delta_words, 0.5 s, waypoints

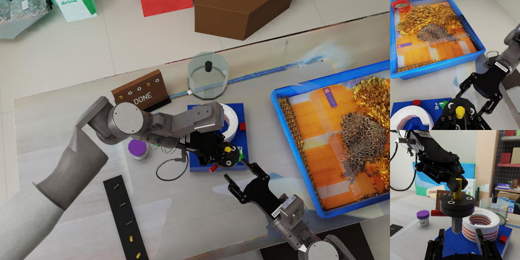R 101 841 219, -67 0 74, 74 0 67, 50. L 72 764 246, 81 58 -5, -5 -1 -100, 13. Camera 985, 0 93 36, 100 0 0

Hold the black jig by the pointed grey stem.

R left 14 down 2 away 12 tipaway 0 open 1 L tipaway 0 close 13
